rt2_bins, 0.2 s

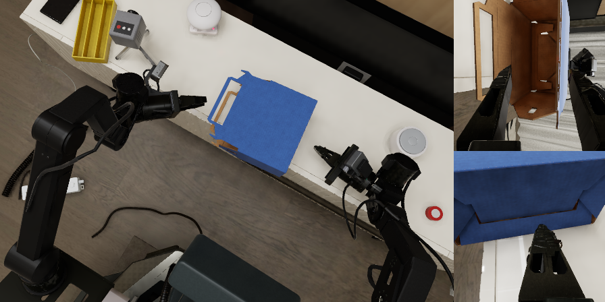R 522 -71 63, 15 97 -17, 99 -15 1, 0. L 472 227 92, 64 -72 -26, 4 -31 95, 49. Camera 277 43 869, 15 9 -98, 51 -86 0

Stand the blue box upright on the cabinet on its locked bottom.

0 128 128 128 128 128 128 255 128 128 128 128 128 128 128
